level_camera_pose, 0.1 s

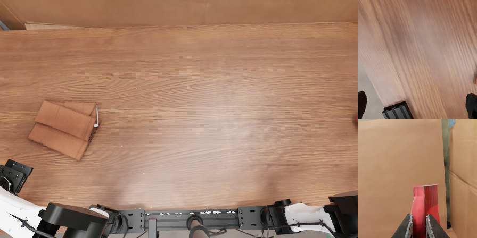R 580 297 210, 9 -6 99, 99 12 -8, 10. L -455 736 51, -16 99 6, 34 0 94, 90. Camera 906, 0 94 33, 100 0 0
R645574303509494599599512492010 L386684263484599506534500594090

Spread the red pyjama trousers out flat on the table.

R645574303509494599599512492000
